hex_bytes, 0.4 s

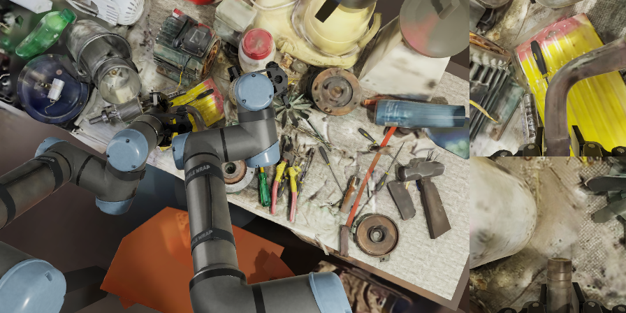R 11 1253 361, -10 96 26, 36 28 -89, 27. L -165 1233 307, 16 86 48, 13 47 -88, 31. Camera 1278, 0 99 15, 100 0 0

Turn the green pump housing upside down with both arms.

800800800800800800FFD7FF81482C6F07947B8A2B
